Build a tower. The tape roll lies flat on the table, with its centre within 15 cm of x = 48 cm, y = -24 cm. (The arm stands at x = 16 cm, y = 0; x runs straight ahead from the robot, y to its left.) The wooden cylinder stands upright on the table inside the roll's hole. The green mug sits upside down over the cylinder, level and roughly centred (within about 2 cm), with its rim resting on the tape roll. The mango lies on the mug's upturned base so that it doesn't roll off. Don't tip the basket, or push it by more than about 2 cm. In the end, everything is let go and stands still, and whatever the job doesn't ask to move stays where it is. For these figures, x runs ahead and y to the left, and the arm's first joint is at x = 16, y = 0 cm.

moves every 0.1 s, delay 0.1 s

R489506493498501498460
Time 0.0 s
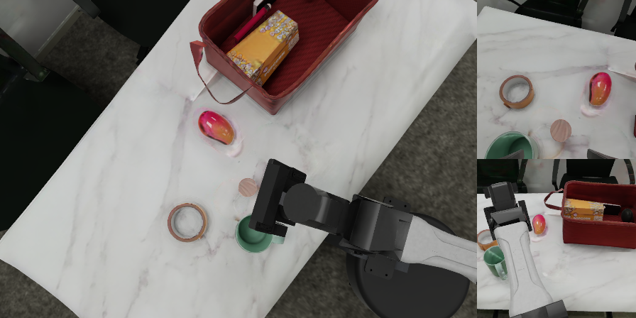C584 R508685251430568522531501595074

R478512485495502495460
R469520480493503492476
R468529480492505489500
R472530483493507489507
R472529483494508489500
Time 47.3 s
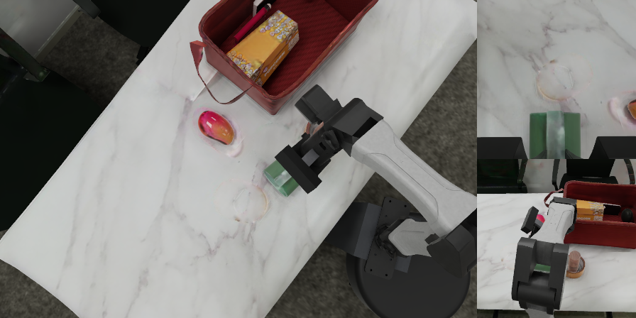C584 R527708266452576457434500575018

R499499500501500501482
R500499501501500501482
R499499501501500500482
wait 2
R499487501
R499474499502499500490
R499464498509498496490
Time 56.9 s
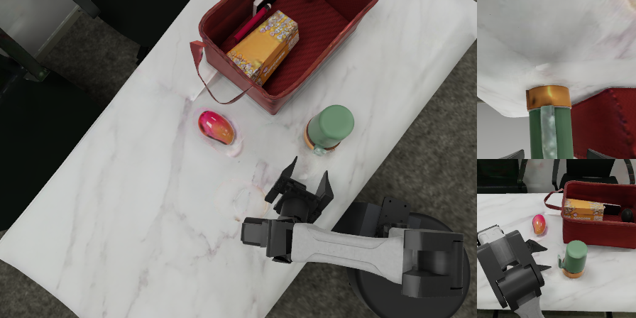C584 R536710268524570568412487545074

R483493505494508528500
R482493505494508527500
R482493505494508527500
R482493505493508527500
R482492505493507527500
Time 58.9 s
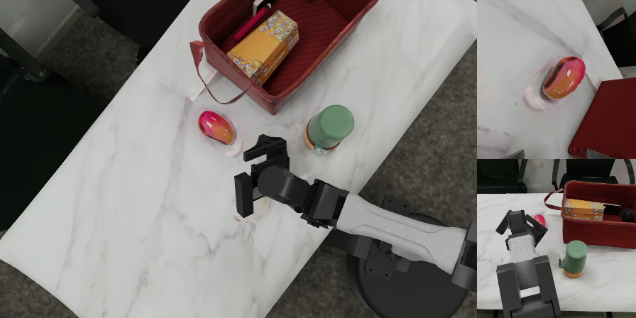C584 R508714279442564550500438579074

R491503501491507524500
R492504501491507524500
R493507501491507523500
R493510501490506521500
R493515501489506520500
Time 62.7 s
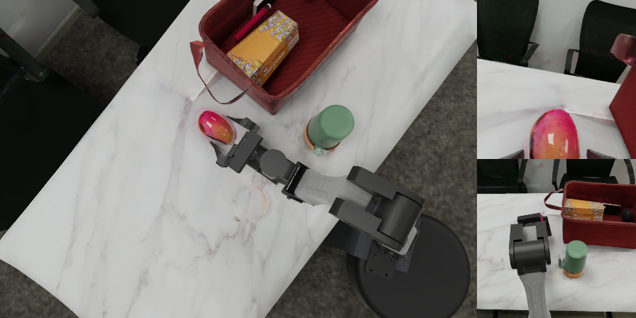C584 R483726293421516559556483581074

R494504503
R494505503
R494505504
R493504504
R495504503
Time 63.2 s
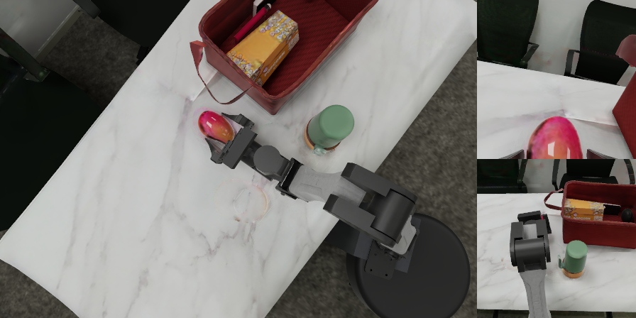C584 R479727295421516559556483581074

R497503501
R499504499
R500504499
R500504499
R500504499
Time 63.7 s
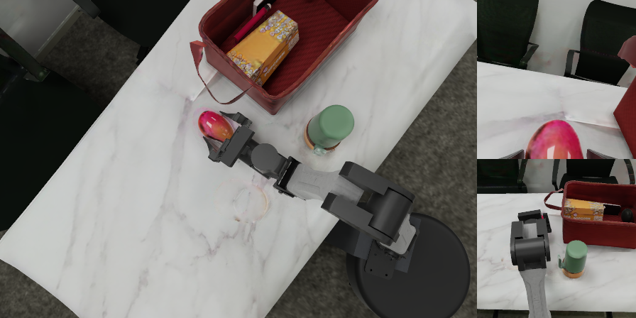C584 R479727296420516558556483581074

R500503499
hold
hold
hold
R500500500500500499460
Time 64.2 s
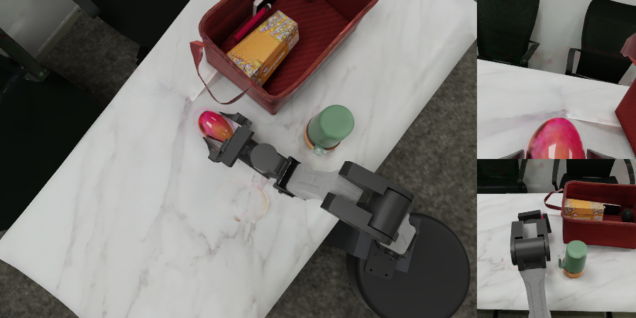C584 R479728295420517558555483581074

R500500500500500499460
R500499500500500500460
R501499500500500500460
R501499500500501500460
R501499500500501500460
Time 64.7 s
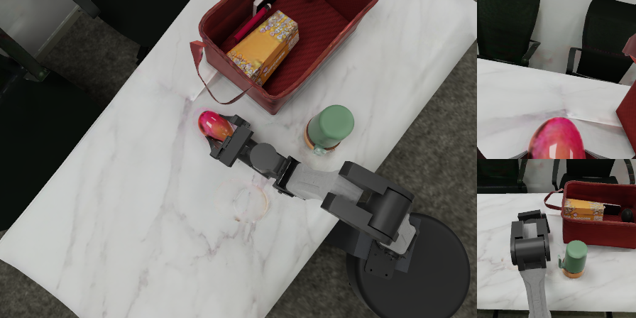C584 R479728295420518558555483582057

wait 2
R504489494
R508479489
R519463485
R529447483501502503490
R537437484502503504490
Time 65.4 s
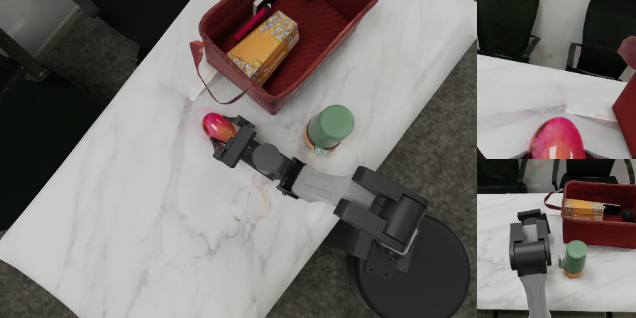C584 R484722292421522557555482582057

R542437486503504505490
R547444487502504504490
R550451488501504502490
R554456491501505502490
R554457492502504503490
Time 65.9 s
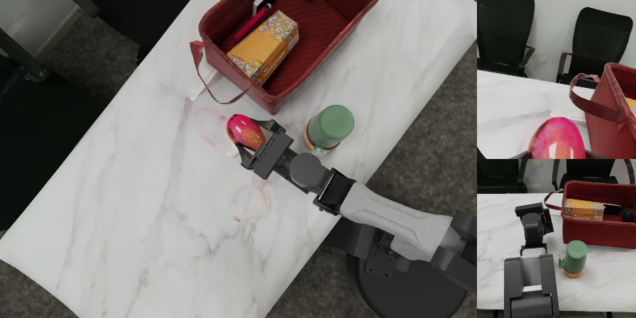C584 R502699287424521561558482579057

R549465493502503503490
R544474495501502502490
R539482495
R539487497501499500490
R539488498502499500490
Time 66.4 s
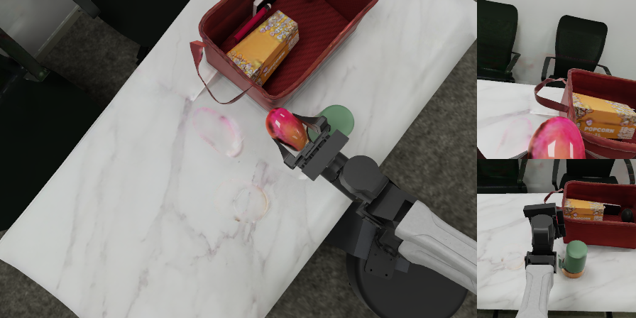C584 R524685288428518567565483574057

R539490498
R537494500501498500490
R532498501501497500490
R526500500501496499490
R519502498501495499490
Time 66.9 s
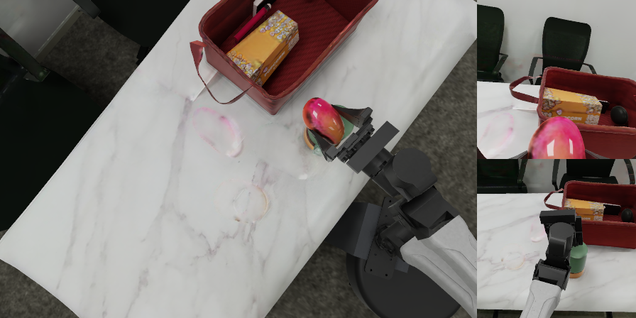C584 R540681291431518570568484571057

R514504498501495499490
R510505498502495500490
R508507497501496499490
R507509496501496499490
R506509497501497499490
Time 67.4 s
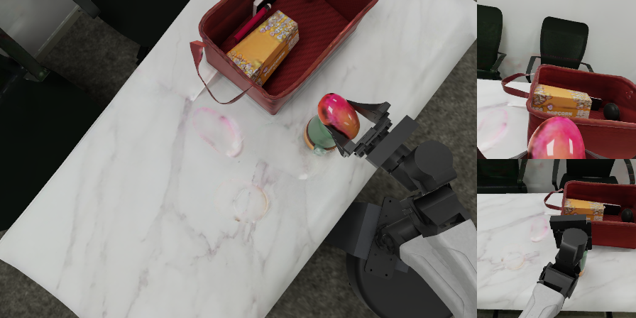C584 R545681293430517569567484572057

R507511497
R506510498
R507509498
R504507497
R501507496
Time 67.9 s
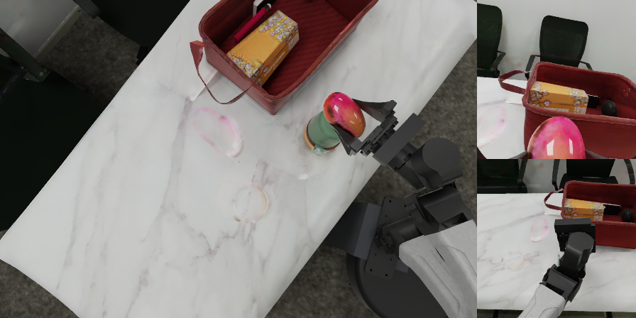C584 R548682294430518569567484572057

R499507496
R500506496
R500506497
R501506497
R501505498
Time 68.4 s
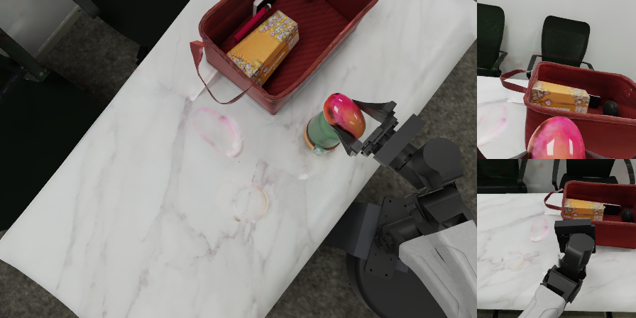C584 R547683293429518568566484573057

R500502499
hold
hold
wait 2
R500503500
R500506500
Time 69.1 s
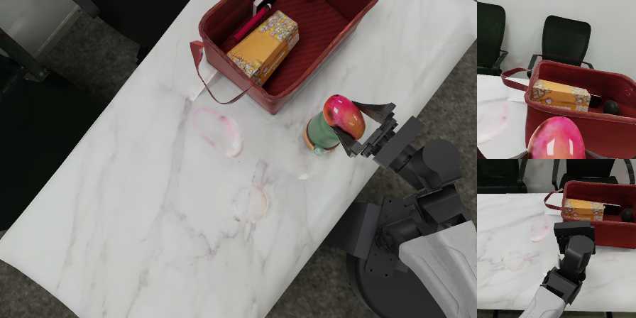C584 R548684293429517568566483573057

R500507499
R500508499
R500507500
R500505500
R500506500
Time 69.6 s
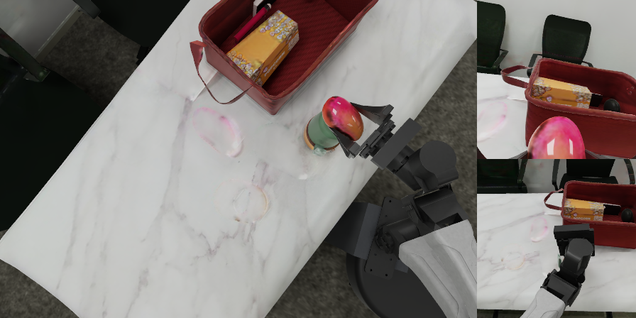C584 R548687292429517568566483573057

R500507500
R500507500
R500508500
R500508501
R500507501
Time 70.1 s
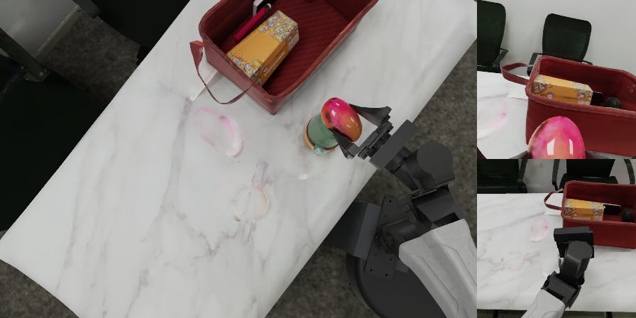C584 R548689292429517568566482573057

R500509500
R500510501
R500509501
R500507501
R500505501
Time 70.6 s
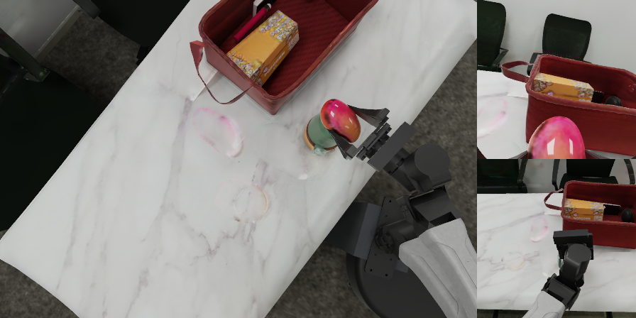C584 R548691292428516568566482573057

R500505501
R500505501
R500505501
R500505501
R500504501
R501504500
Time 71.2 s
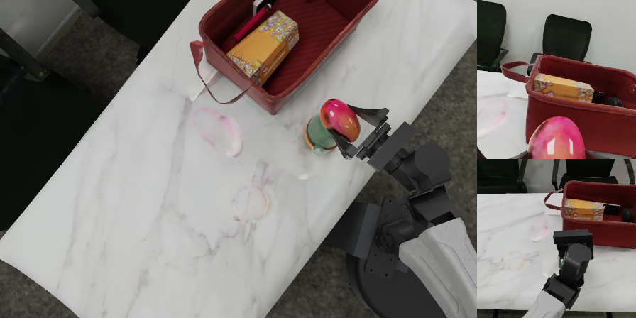C584 R547691292428516568565482573057

R500500500500500500490
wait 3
R500500500500500500517
R500500500500500500517
R500500500500500500517
hold
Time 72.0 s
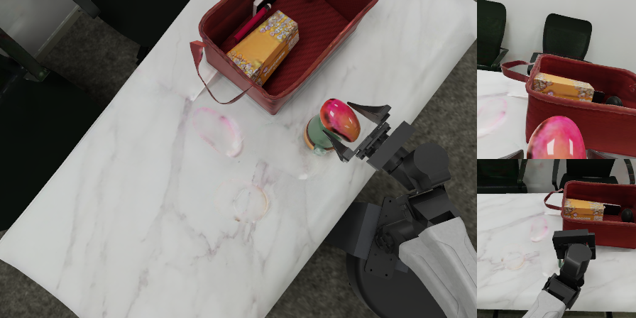C584 R547691293428516568565482574074

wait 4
R508496491
R517493483
R523487477
R520485477503498500500
R515486479503496500500
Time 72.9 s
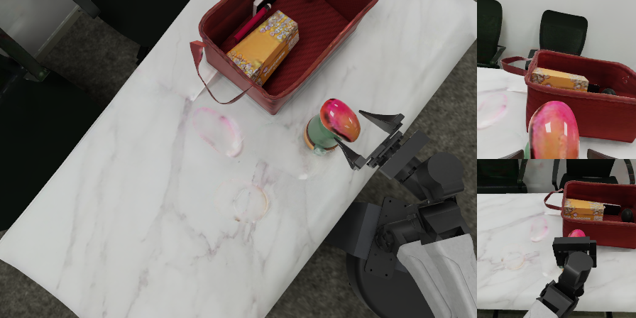C584 R556691285431519570568484572074

R509485484504496500500
R511476482504496500500
R516468478505496500500
R510465485508496501500
R499466492510493500500
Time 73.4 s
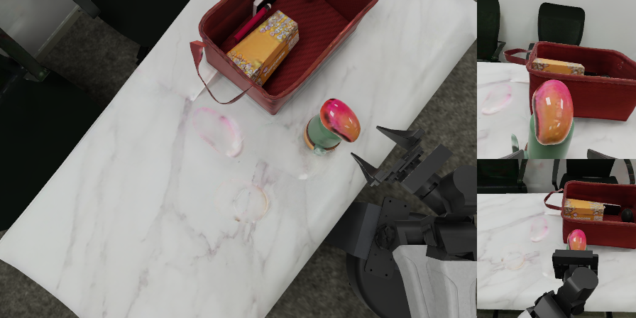C584 R564687279432519570569485571074

R494476494507493500500
R496483497505496500500
R498484499504498500500
R499485500504499500500
R499486500504499499500
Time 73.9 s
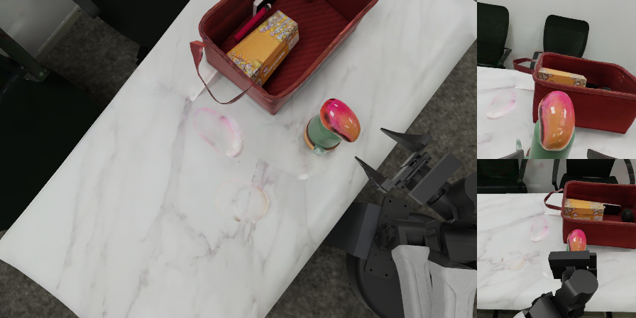C584 R562684278428516568566483573074

R500492500
R500496501
hold
hold
hold
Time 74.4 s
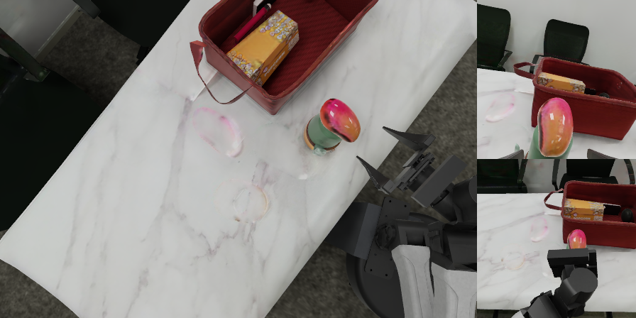C584 R562682278428515568565481574074

hold
hold
hold
hold
hold
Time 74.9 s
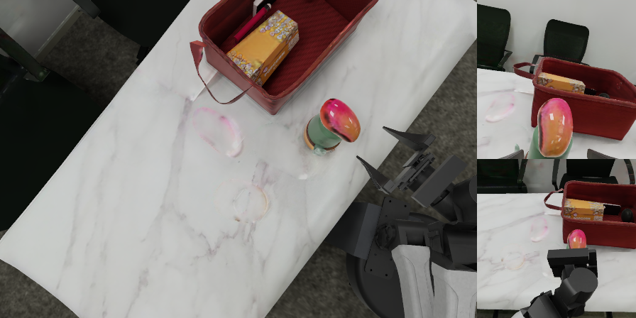C584 R562682278428515568565481574074

hold
hold
hold
hold
hold
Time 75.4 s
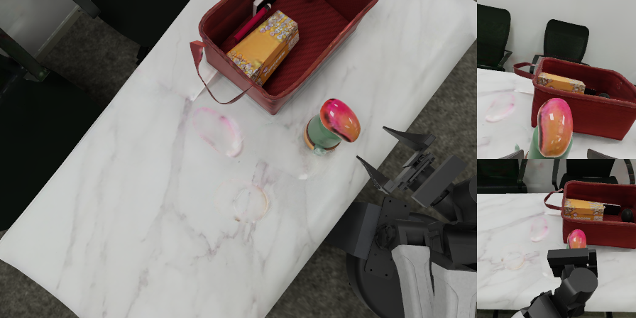C584 R562682278428515568565481574074

hold
hold
hold
hold
hold
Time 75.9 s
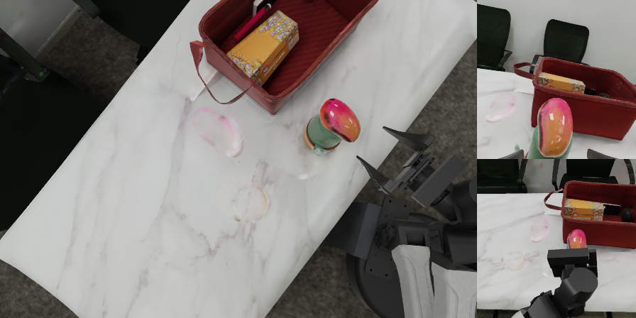C584 R562682278428515568565481574074

done
